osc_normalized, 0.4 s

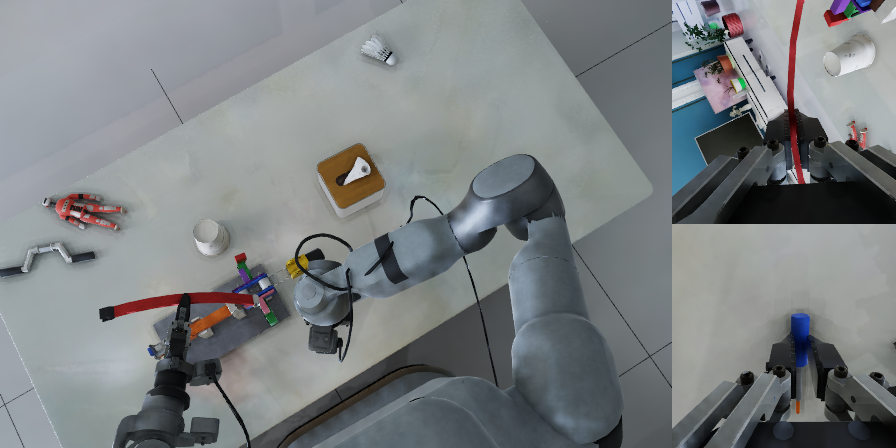R 266 -48 15, 0 0 -100, 51 86 0, 14. L 391 163 267, 80 -43 -42, -23 43 -87, 5. Camera 143 0 1365, 21 -12 -97, -48 -88 0

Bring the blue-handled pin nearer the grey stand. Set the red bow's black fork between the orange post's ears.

[0.001, -0.001, -0.002, 0.006, -0.002, 0.004, 0.39, 0.000, 0.000, 0.000, 0.000, 0.000, 0.000, 1.00]
